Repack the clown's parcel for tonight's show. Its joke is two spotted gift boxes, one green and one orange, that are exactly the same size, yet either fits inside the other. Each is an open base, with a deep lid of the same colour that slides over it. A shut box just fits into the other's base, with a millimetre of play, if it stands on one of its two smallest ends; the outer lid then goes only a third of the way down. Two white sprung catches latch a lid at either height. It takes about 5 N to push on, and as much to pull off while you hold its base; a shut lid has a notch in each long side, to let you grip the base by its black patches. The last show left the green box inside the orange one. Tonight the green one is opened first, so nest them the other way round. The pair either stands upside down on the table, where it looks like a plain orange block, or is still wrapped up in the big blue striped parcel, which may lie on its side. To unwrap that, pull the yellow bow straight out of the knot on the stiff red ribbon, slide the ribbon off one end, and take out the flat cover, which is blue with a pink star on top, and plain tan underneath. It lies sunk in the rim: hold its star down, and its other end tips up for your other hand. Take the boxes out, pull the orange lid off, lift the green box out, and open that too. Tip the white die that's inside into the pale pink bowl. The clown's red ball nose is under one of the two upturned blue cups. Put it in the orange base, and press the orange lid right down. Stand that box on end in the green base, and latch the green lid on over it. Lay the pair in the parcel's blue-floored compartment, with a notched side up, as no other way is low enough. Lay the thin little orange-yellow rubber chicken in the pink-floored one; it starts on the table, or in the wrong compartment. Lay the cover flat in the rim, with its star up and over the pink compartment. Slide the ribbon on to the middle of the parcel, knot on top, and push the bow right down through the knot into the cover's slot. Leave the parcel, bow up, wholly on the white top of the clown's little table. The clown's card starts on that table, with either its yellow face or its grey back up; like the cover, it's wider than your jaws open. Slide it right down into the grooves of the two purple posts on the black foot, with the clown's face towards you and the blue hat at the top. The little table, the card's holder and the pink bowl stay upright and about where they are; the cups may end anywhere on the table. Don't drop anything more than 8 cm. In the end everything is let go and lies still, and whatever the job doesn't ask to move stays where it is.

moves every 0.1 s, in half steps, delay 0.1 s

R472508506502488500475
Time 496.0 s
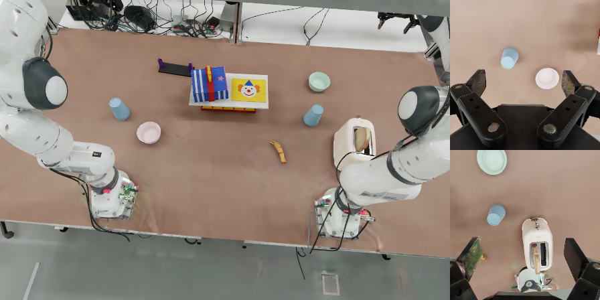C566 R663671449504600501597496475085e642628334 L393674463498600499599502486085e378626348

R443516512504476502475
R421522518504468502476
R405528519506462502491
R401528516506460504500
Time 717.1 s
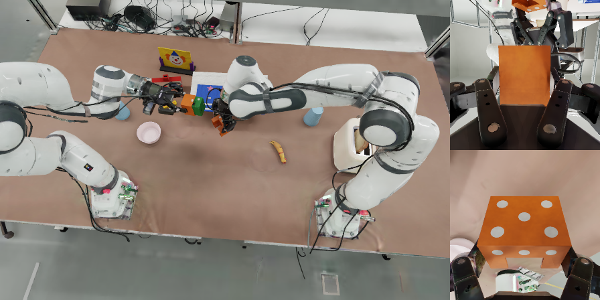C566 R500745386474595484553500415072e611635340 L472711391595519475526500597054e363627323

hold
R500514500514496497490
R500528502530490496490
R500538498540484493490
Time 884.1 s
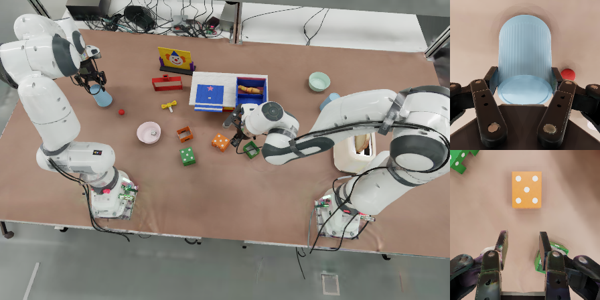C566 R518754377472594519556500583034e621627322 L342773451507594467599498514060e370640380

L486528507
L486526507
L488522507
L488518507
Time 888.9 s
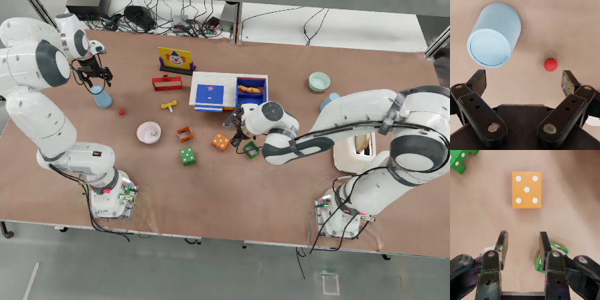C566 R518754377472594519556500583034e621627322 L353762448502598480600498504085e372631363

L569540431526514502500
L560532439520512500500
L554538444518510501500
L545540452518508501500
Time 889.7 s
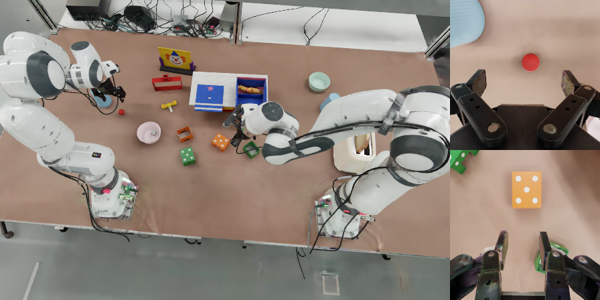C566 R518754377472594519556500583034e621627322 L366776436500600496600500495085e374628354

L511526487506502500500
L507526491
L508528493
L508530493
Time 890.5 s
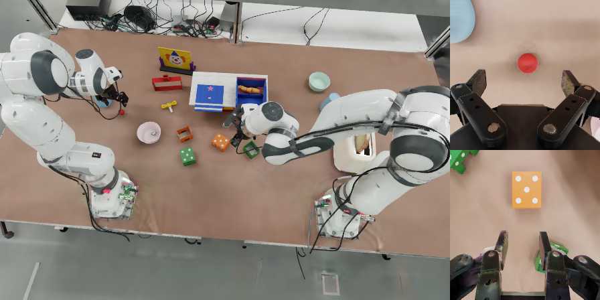C566 R518754377472594519556500583034e621627322 L367781434499600498600501494085e374629357

L510514495
L510510495
L510506497
L508506495
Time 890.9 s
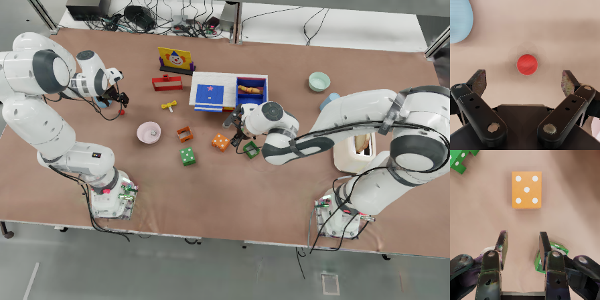C566 R518754377472594519556500583034e621627322 L368783434499600498600501494085e375629359

L506504496
L502504498
L502504498
L502504498
L502504498
L502504498
L502504498
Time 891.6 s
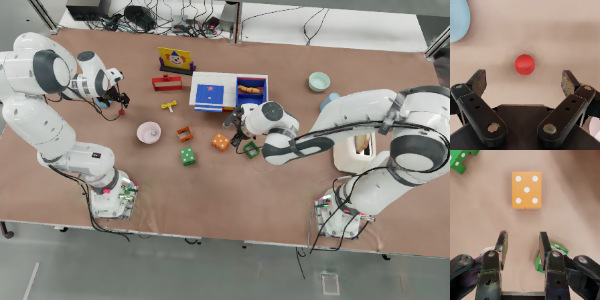C566 R518754377472594519556500583034e621627322 L368783434500600499600500495085e375629359

L502502498
hold
hold
hold
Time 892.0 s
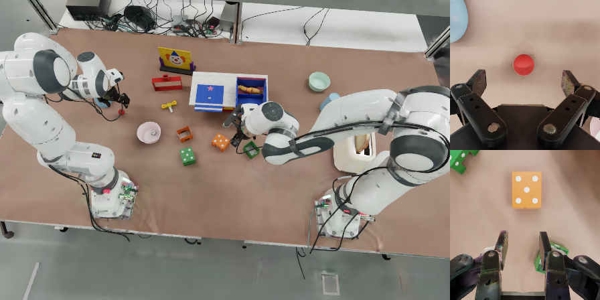C566 R518754377472594519556500583034e621627322 L369783434500600499600500494085e375629359

hold
L498500498500500500480
L498500498500500500480
L498500498500500500481
L498500500500500500495
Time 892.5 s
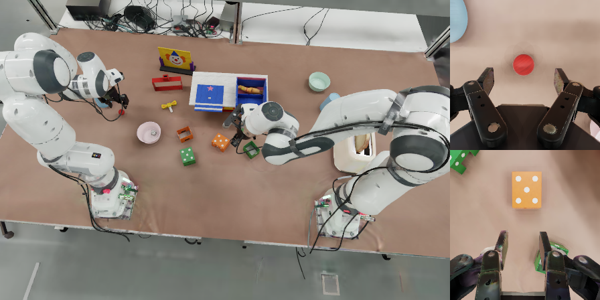C566 R518754377472594519556500583034e621627322 L369783434500600499600500494067e375629359

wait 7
L500512500
L500526500
L500536500
L500540498
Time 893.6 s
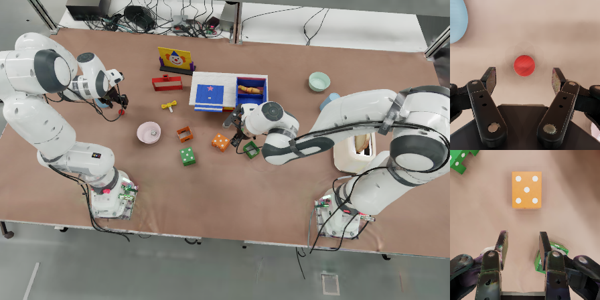C566 R518754377472594519556500583034e621627322 L368785434501600499600499494065e375630360

L502538500
L504526502
L506520504
L506516506
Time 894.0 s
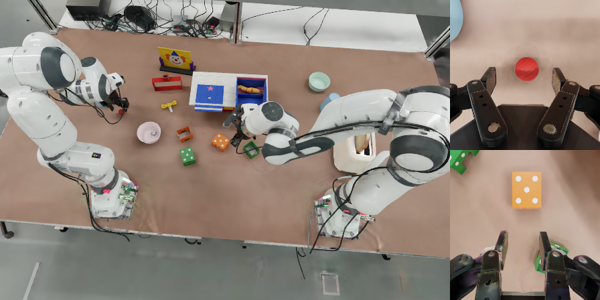C566 R518754377472594519556500583034e621627322 L367790433500600499600500494065e376631365

L507518508
L507520508
L507518508
L505514508
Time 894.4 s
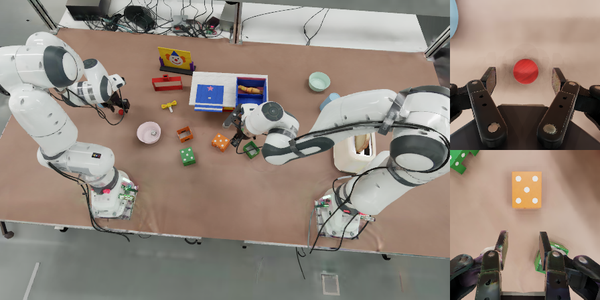C566 R518754377472594519556500583034e621627322 L368792433500600499600500494065e376632367

L503508508
L503504510
L503502510
L503502510
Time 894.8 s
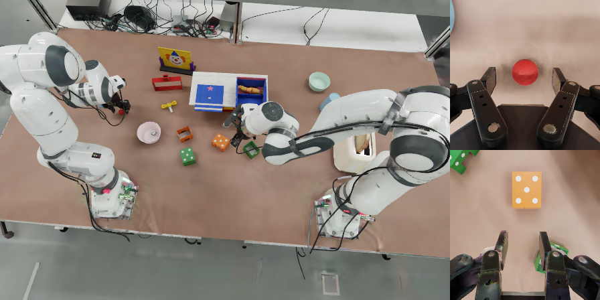C566 R518754377472594519556500583034e621627322 L368793432500600499600500494065e377633368

L503502510
L503502510
L503502510
L500502506
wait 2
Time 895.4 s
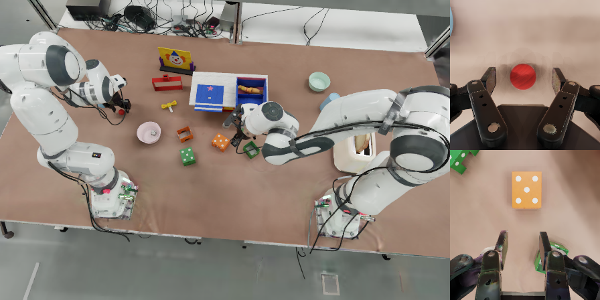C566 R518754377472594519556500583034e621627322 L369793434500600499600500493065e377633369

hold
hold
hold
hold
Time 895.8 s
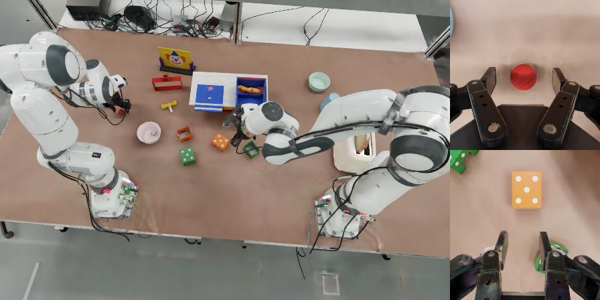C566 R518754377472594519556500583034e621627322 L369793434500600499600500494065e376633369

L500498498500500500460
L500498498500500500460
L500498498500500500460
L500498498500500500460
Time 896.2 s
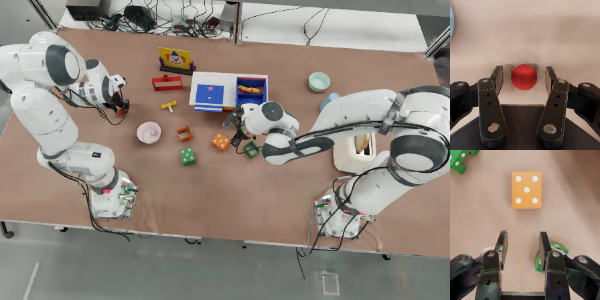C566 R518754377472594519556500583034e621627322 L368793434500600499600500494042e376633369

L500498498500500500465
L500498498500500500470
L500498498500500500470
L500498498500500500470
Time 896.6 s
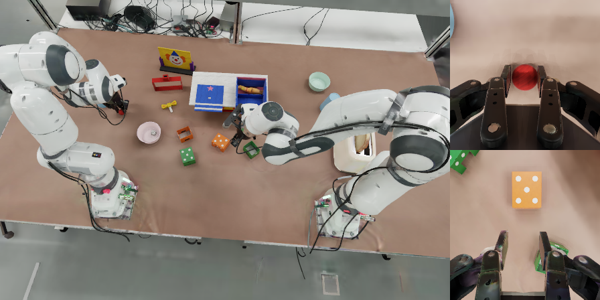C566 R518754377472594519556500583034e621627322 L368793434500600499600500494031e376633368

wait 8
L504458498
L506418498
L533384485
L560360477
L595358461
L616368445
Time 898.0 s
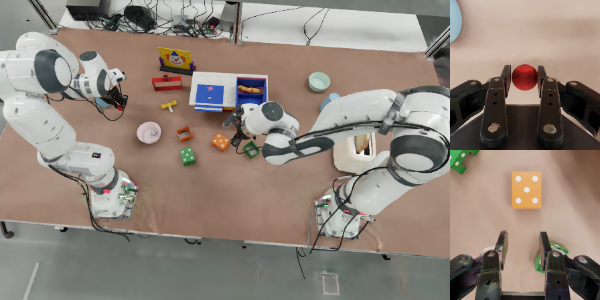C566 R518754377472594519556500583034e621627322 L372781434500600498600499493031e375629357

L614396439
L602418442
L588436447
L561456459
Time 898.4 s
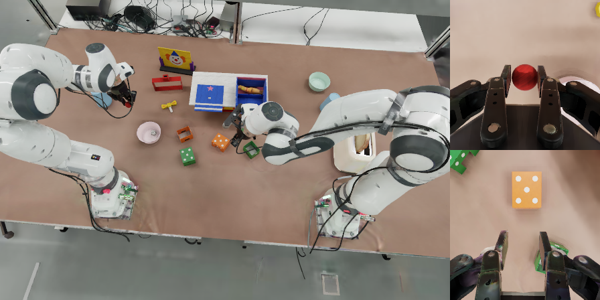C566 R518754377472594519556500583034e621627322 L389766427501600498600498493031e374625338

L563462463
L569466463
L583464460
L572468464
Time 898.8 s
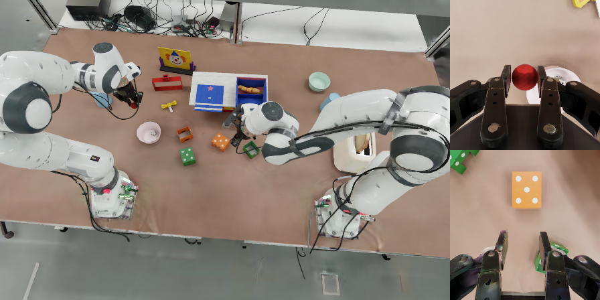C566 R518754377472594519556500583034e621627322 L398761423500600498600500492031e374625331

L577470462
L581472460
L591474455
L577478460
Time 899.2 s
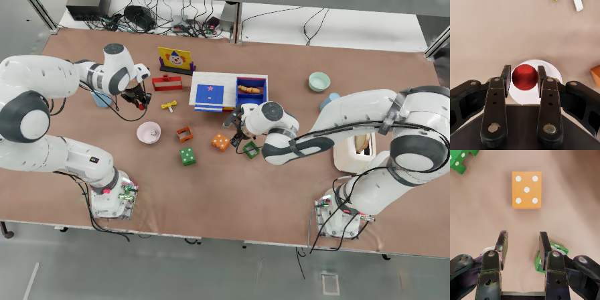C566 R518754377472594519556500583034e621627322 L409759419499600499600501492031e375625328

L579482460
L581486460
L591488457
L578488464
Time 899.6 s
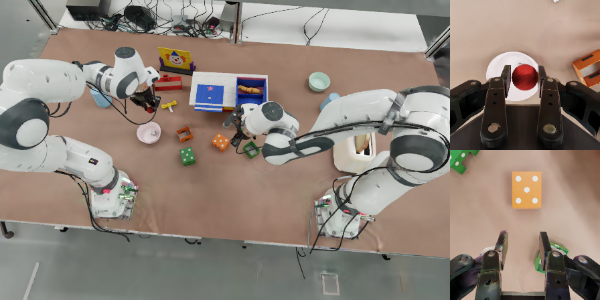C566 R518754377472594519556500583034e621627322 L420758414499600499600501492031e375625326

L582494468
L586502469
L598510469
L586512475
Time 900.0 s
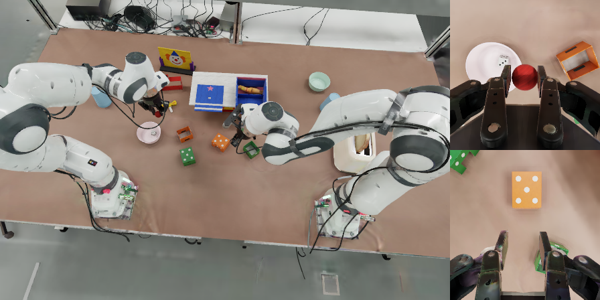C566 R518754377472594519556500583034e621627322 L430758408499600499600501492031e377625326

L591524479
L595536481
L602546476498496496490
L591542481498496496490
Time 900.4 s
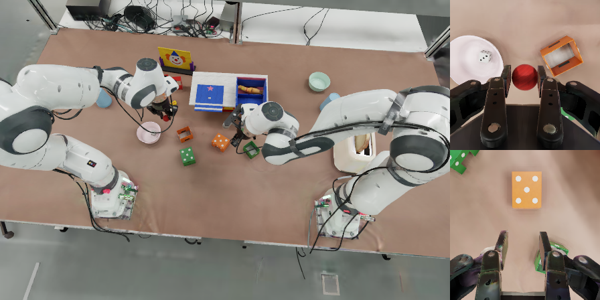C566 R518754377472594519556500583034e621627322 L439760404499600501600501492031e379625328

L587550481496496498490
L579552484498494498490
L575554486
L567548489
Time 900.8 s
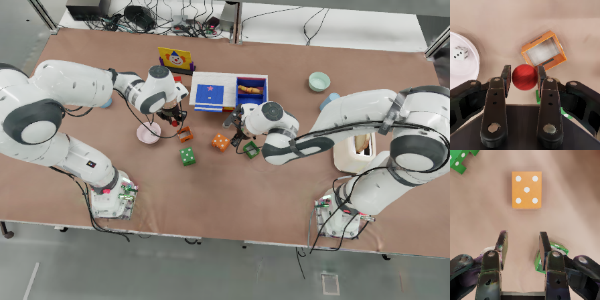C566 R518754377472594519556500583034e621627322 L449766400499600499600501492031e384625335

L552546496
L538542501
L529540506
L524536504
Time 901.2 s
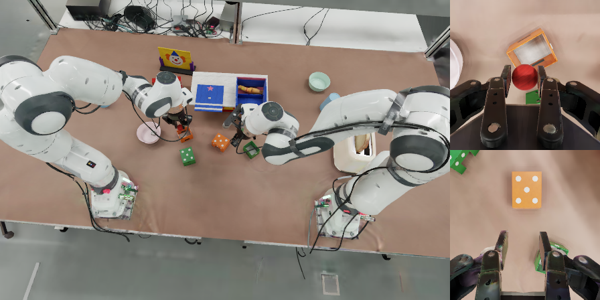C566 R518754377472594519556500583034e621627322 L453772399499600499600501493031e388626341

L522532504
L523528506
L521528506
L521528506
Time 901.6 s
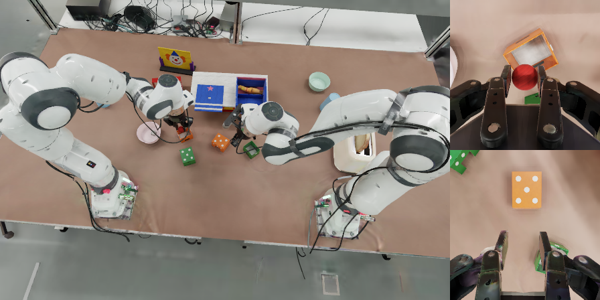C566 R518754377472594519556500583034e621627322 L454775398499600499600501493031e390627345

L521524506
L519518509
L519514509
L517510509
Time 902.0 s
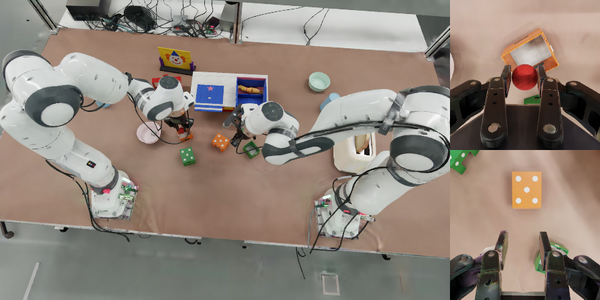C566 R518754377472594519556500583034e621627322 L454777398499600499600501493031e391627347

L517508511
L517508509
L517508509
L517508509
L517508509
L517508509
L515508507
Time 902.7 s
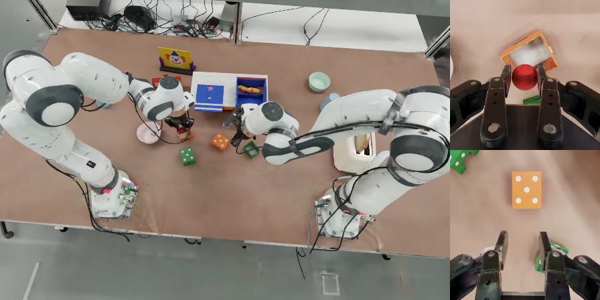C566 R518754377472594519556500583034e621627322 L455777398499600499600501493031e392628347

L512508503
L508506501
L506504500
L504500498
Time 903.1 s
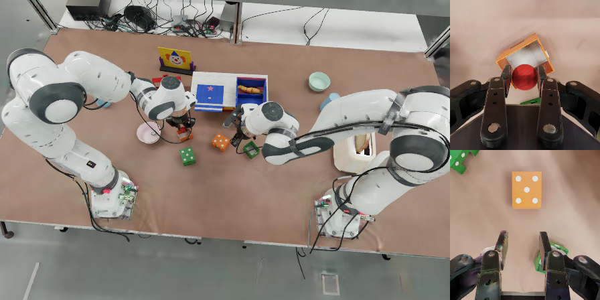C566 R518754377472594519556500583034e621627322 L456779399500600499600500494031e393628349

hold
hold
hold
hold
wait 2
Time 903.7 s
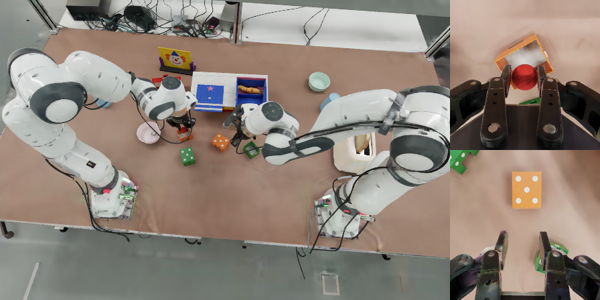C566 R518754377472594519556500583034e621627322 L456779399500600499600500494031e393628349

hold
hold
hold
L498506500
L498514500
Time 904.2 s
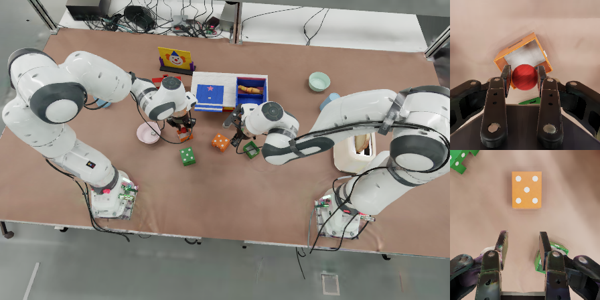C566 R518754377472594519556500583034e621627322 L456779399500600499600500494031e393628349

L498520500
L498522498
L498526496
L500526496
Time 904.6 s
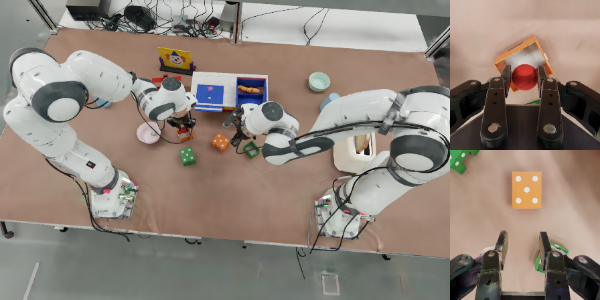C566 R518754377472594519556500583034e621627322 L456780400500600500600500494031e393629351

L500526496
L500520496
L500514496
L500508496
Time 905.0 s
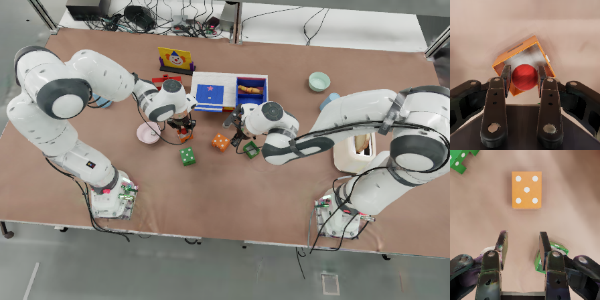C566 R518754377472594519556500583034e621627322 L456783400500600500600500494031e395630353

L500504498
hold
hold
R500500500500500500540 L500502498498500500522
R500500500500500500540 L500502498498500500522
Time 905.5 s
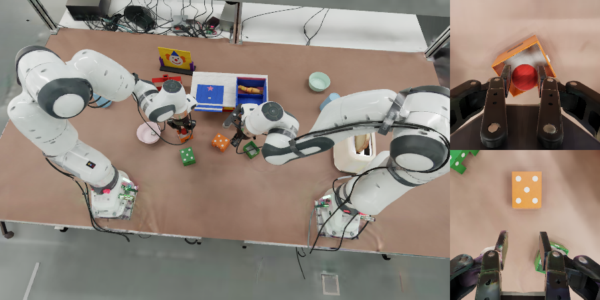C566 R518754377472594519556500583034e621627322 L456783399500600500600500494031e395630354

R500500500500500500540 L500502498498500500522
R500500500500500500538 L500502498498500500516
R500500500500500500525
R500500500500500500513
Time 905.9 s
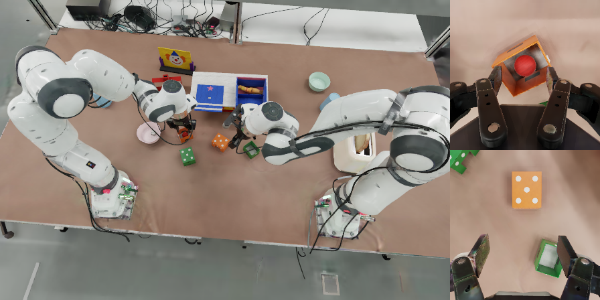C566 R518754377472594519556500583078e621627322 L456783399500600500600500494052e395630354

hold
hold
hold
hold
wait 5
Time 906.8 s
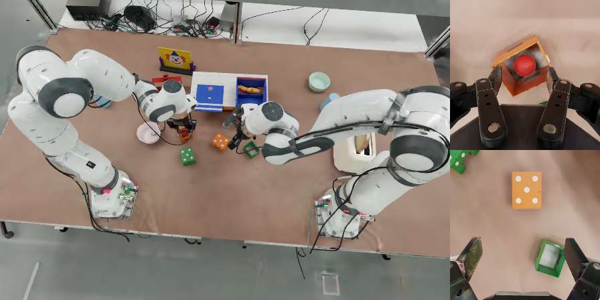C566 R518754377472594519556500583085e621627322 L456784399500600499600500495052e395630354

L496470502
L492440505
L490424505
L467410519
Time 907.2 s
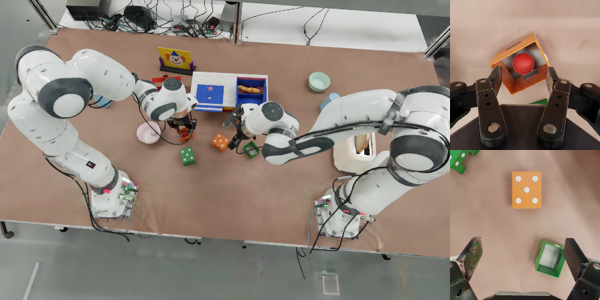C566 R518754377472594519556500583085e621627322 L457782399500600497600500494052e394629353

L444406528508502499500
L423408538508500499500
L428430530508500501500
R500508502493500492500 L422438526506500502500
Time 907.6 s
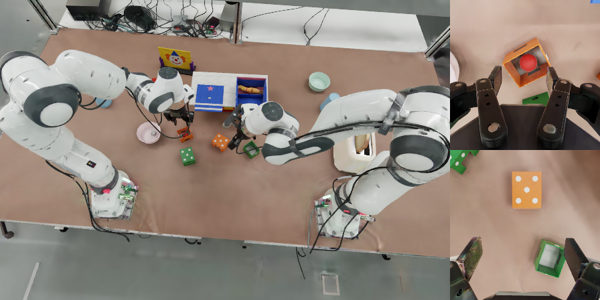C566 R518754377472594519556500583085e621627322 L454771404501600496600499493052e390627345

R498514502489500483500 L418440524506500502500
R494520502484500477500 L412436529
R486518503487498483500 L424446524506498502500
R480524504485498483500 L422442524506498502500
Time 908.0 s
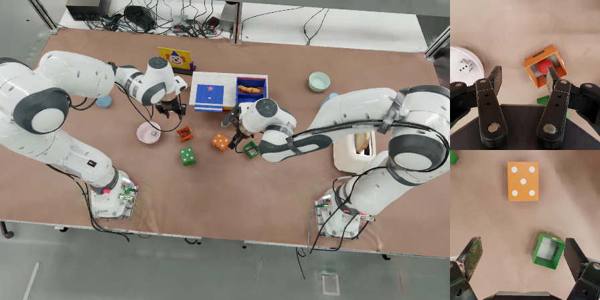C566 R520755377480597516557498582085e620628323 L445764409500600497600500493052e385626339

R482532503483498481500 L421442522506498500500
R482536503478498478500 L414436527
R482530501483498483500 L427446520
R474542506487498491500 L425442522
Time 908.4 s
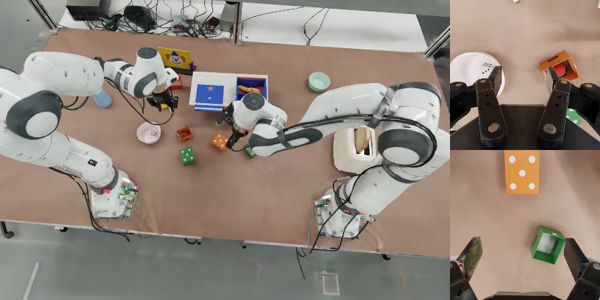C566 R519758377491599509557497582085e615630327 L436758415500600497600500493052e381625335

R473556508492498497500 L424440524
R473570508494498498500 L418436528
R477558508 L432444523
R477548512503498510500 L430440527506500504500
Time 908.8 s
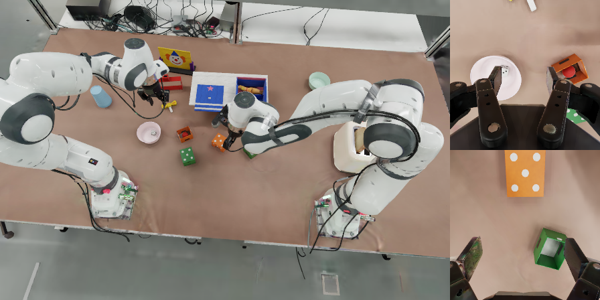C566 R517765378495600505557499582085e609633332 L428752419501600497600499494052e378625330

R479538516511498519500 L426438530506500504500
R483532515516498525500 L417434536504500504500
R497526508514500521500 L426444530506500506500
R500528502514502521500 L422442532506500506500
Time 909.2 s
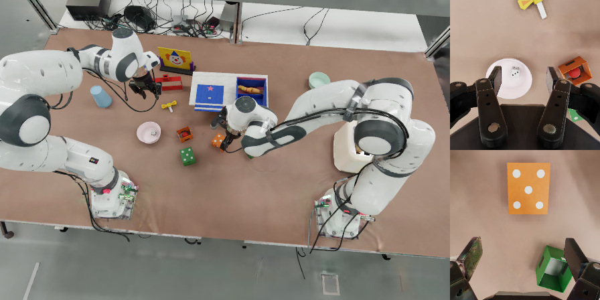C566 R513770380487599509555500583085e606635335 L420745424503600497600497494052e376625327

R498532502516502523500 L420442532507500508500
R496536502516502525500 L414438535507500508500
R498534498511502519500 L424444528507500508500
R500534498507502514500 L428448526505500508500
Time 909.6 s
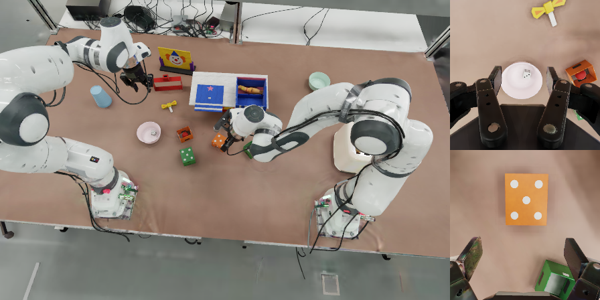C566 R512774382477596516555499583085e604636335 L412739429503600497600497494052e374625326

R496530498503502508500 L435454519505502508500
R494528500500502506500 L439458517505502508500
R494526500 L443462514505500508500
R492522503 L449466512505500508500
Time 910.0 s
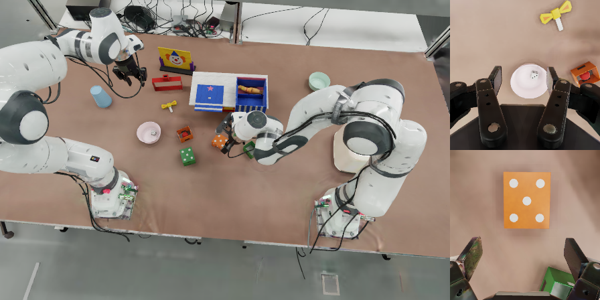C566 R511778382474595518555499583085e601638336 L407734433503600497600496494052e374625326

R490518505 L453470510505500508500
R490516503 L454474507505500508500
R490516503 L456476505505500510500
R490516503 L456476505505500510500
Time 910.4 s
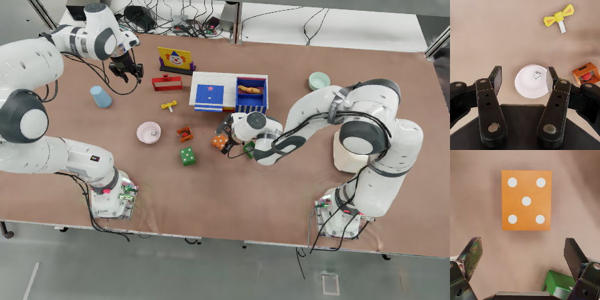C566 R511781382474595518555499583085e599639337 L404731435504600497600496494052e373625326

R490516503 L456476505505500510500
R490512503 L460478503505500508500
R492510503502502506500 L464482501505500508500
R492506503502502506500 L468486498505500508500
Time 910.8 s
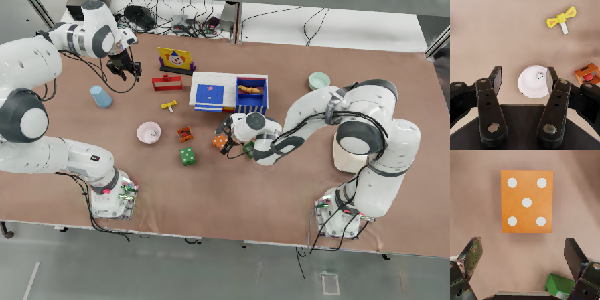C566 R511782382474595518555499583085e598640337 L402730436503600497600496494052e373625326

R494506500 L470488496505500508500
R496504498 L472488496505500508500
R496504498 L472488496505500508500
R496504500 L472488496505500508500
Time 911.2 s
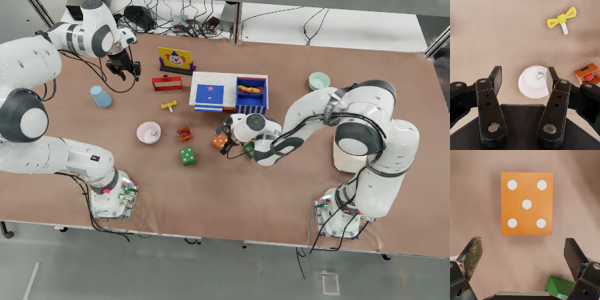C566 R510782382474595519556499583085e597640337 L402730436504600497600496493052e373625326

R496504500 L472488496505500508500
R496504500 L476488496505498508500
R496504500 L481490493
R496504500 L491494493
